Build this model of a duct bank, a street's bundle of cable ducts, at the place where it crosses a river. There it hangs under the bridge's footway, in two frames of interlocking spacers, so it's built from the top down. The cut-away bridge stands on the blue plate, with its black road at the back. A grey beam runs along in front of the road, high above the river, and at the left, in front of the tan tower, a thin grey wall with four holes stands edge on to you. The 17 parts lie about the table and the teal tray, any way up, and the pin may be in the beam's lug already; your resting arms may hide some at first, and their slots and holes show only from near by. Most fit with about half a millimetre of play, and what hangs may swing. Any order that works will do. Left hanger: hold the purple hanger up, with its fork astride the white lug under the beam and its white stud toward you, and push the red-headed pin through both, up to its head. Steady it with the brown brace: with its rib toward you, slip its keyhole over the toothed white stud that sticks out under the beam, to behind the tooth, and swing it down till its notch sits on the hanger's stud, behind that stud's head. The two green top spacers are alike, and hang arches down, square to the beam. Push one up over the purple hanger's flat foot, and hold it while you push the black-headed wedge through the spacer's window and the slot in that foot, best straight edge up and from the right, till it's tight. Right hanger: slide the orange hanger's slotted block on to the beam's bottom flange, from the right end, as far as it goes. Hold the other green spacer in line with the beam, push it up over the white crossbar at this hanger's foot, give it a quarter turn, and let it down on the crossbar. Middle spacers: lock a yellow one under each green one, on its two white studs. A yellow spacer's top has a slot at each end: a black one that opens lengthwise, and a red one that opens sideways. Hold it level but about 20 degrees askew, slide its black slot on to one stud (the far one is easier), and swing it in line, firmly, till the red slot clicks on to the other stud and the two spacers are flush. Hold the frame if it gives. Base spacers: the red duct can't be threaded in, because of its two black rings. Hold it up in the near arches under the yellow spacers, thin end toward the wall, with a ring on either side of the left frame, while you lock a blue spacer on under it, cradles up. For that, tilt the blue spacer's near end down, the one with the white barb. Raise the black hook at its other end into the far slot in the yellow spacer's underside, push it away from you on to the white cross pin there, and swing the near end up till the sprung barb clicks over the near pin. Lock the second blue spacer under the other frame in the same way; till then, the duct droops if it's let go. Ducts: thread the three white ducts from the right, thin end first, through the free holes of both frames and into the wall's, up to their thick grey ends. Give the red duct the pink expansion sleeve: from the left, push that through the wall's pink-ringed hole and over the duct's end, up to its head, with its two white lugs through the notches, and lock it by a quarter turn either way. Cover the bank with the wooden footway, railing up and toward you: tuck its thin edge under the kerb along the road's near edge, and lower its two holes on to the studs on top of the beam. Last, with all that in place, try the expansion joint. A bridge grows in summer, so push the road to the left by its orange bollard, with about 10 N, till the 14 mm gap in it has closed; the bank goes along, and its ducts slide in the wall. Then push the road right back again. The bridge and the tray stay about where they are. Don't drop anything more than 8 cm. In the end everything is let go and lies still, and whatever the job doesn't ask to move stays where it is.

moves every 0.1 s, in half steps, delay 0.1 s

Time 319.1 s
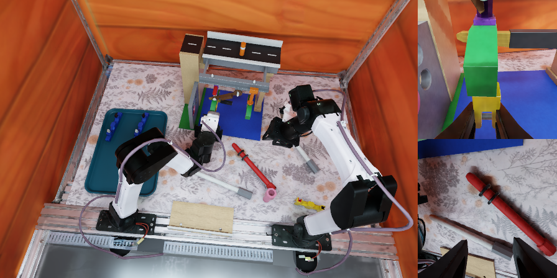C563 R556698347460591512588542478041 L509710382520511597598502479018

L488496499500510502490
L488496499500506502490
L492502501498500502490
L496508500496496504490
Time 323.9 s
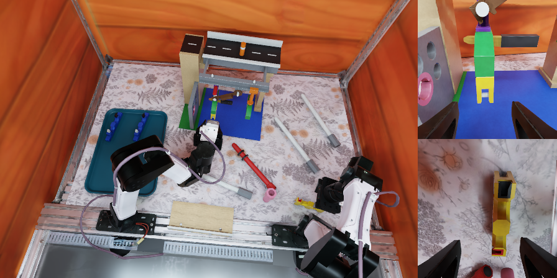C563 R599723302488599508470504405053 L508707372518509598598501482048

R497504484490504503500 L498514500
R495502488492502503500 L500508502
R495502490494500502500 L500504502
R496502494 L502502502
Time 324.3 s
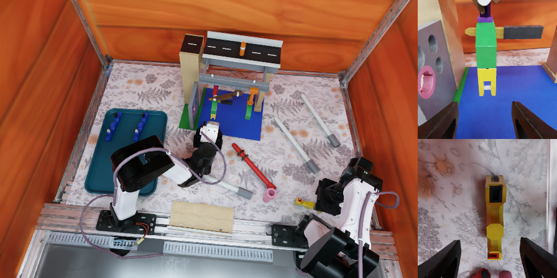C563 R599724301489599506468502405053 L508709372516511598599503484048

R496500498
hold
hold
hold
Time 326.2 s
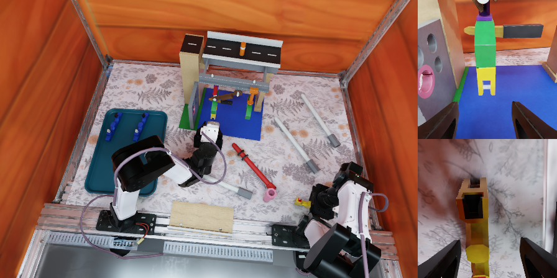C563 R596732297486599500468496405053 L508709372516511598599503484048

R504516522510500497500
R504516522510500497500
R504514520510500497500
R503512518510500499500
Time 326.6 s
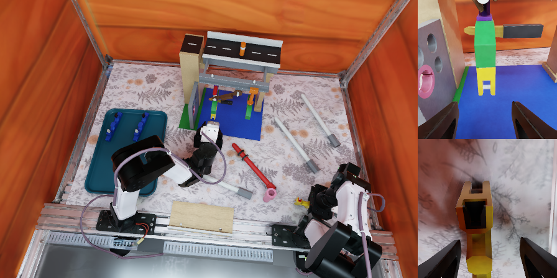C563 R596734298486599501468496405053 L508709372516511598599503484048

R506510520510500497500
R505508518508500497500
R505506518508500497500
R503504518508500499500
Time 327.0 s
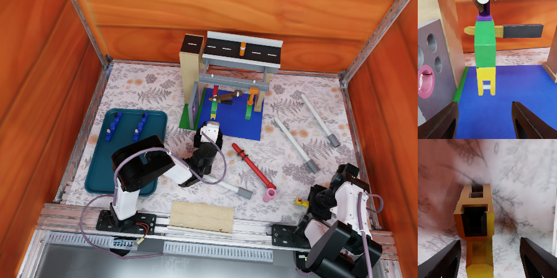C563 R596735298487599501468497405053 L508709372516511598599503484048

R503504516508500499500
R503504516508498499500
R503504516508498499500
R503502514506498500500
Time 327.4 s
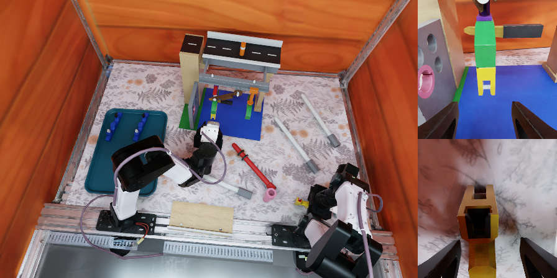C563 R597736299487599502468498405053 L508709372516511598599503484048

R501500510
R498500506
hold
hold
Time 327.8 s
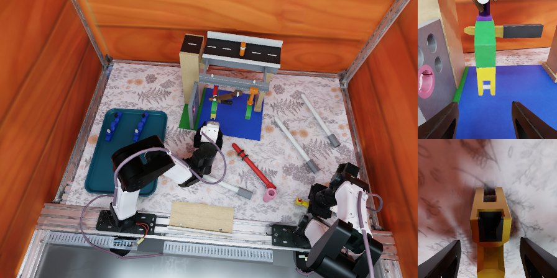C563 R597736300488599504468500405053 L508709372516511598599503484048

hold
hold
R500500500500500500460
R500500500500500500460
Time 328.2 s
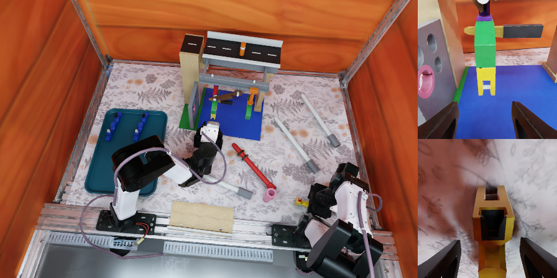C563 R597736300488599504469500405044 L508709372516511598599503484048

R500500498500500500465
R500500498500500500482
R500500498500500500482
R500500498500500500482
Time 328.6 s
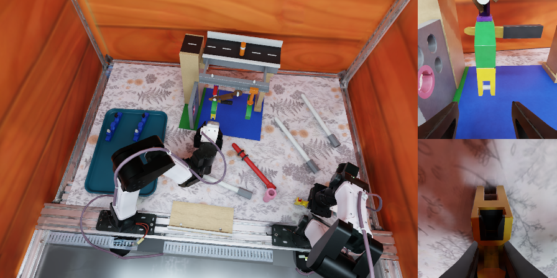C563 R597736300488599504469500405018 L508709372516511598599502484048

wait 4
R500484500 L507502489500506500500
R500468500502500500490 L514504479498512500500
R500440498 L520510450496518502500
R500414500 L522516422494526504500
R499406510500494500490 L519524382492536505496
R491414511496486504490 L513514363492542503500
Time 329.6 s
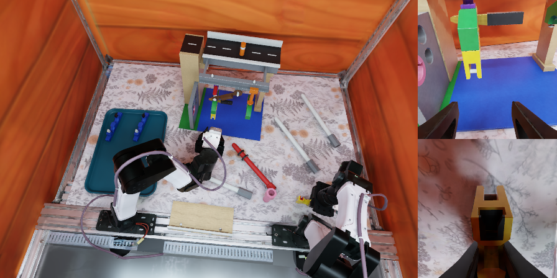C563 R597729301489599506469503405018 L510713364523514596597506476047

R483436536498472504490 L507506361494544498500
R479448564502460502490 L503502367494542496500
R458454596506444502490 L525502386492542501500
R443454617508434503490 L548498398488542505500
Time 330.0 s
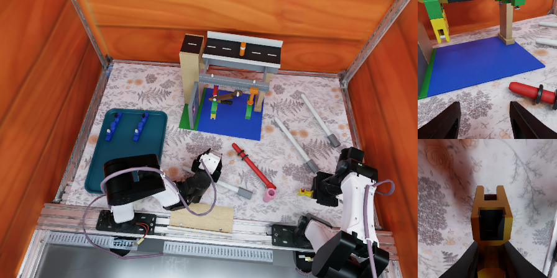C563 R595720307488599505485503401018 L512716343543519588589508455044

R416456627512430503490 L579488409487546513500
R402458632518430505490 L595488412488548523500
R381468620519432507490 L588488425488542523500
R370474609517434507490 L567496432490536525500
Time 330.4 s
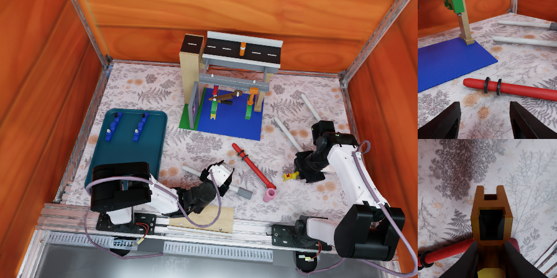C563 R581716323484599499525503403018 L525712329561522576577508437044

R361484588515438507490 L530512455492524523500
R355490572513442509490 L510514471493516519500
R372494553511454509490 L499508484495510512500
R387496541509462507490 L499498488496506506500
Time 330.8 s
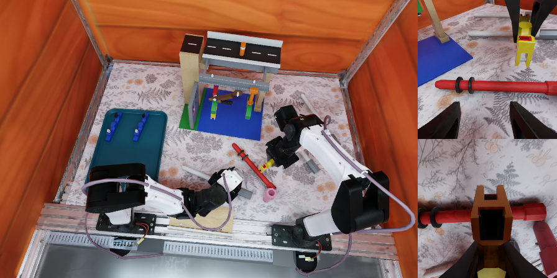C563 R559715333482598496557507418018 L531713323566531569569512428044

R420496531509474507490 L495490492498502500500
R440496527506482505490 L490486497500498496500
R466494525506492505490 L492488499
R476490526506496504490 L492492499
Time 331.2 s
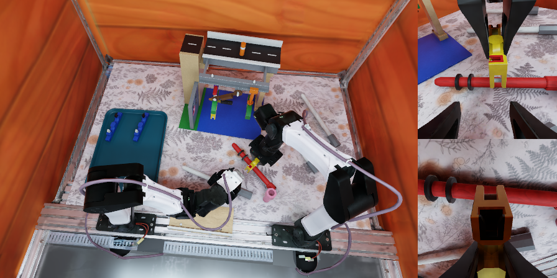C563 R548717334481598493568508427018 L531714323566532568568513428044

R482488526506498504490 L492494497
R482488526506498504490 L492494497
R484490523506498504490 L492494497
R484490521506498504490 L492494499
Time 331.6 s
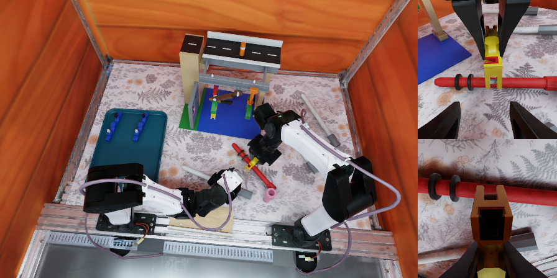C563 R547717335481598493569508428018 L531714323566532568568513428044

R487492517506498504490 L492496499
R491494513 L492502499
R495498506 L492506501
R496500504 L494504500
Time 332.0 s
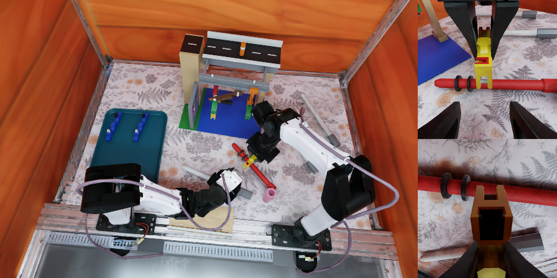C563 R545716337480598495569511428018 L531712322567531568568511428044

L496500502
hold
hold
hold
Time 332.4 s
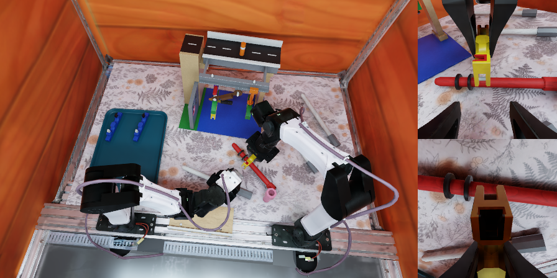C563 R545716338480598496569511429018 L530713322567531568568511428044

hold
L505502512500498498500
L512504521502498496500
L521506530
L529510536502496496500
L530510530
L538500525
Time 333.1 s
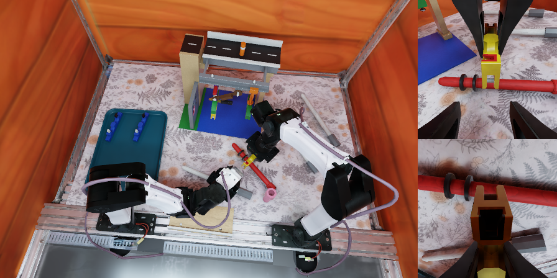C563 R545716338480598496569511429018 L531714325564531570571511430044

L538496521502504496500
L534498521
L532502518502506500500
L533504515502508502500
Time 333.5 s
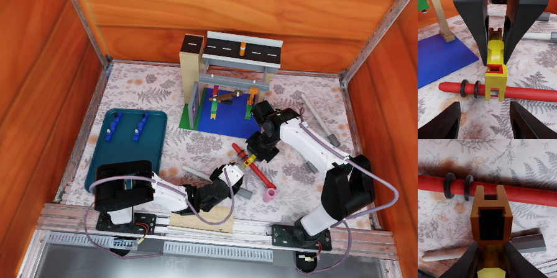C563 R545716338480598496569511429018 L533714329563530572573510432044

L535506515502508502500
L533506511502508502500
L531506512502508502500
L529504510502508502500
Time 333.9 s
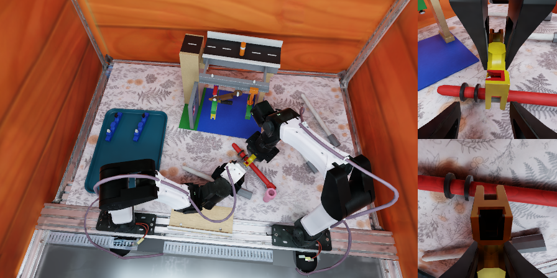C563 R545716338480598496569511429018 L534715330563530572573510432044

L529502510502508502500
L527502508502508500500
L525504506502508502500
L522506504500508502500
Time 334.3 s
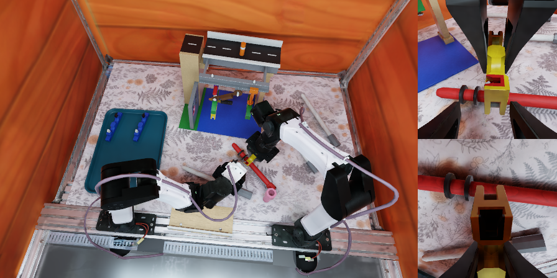C563 R545716338480598496569511429018 L535715331563530572572511432044

L522504504500508502500
L522504504500508502500
L518504503502506502500
L510504499
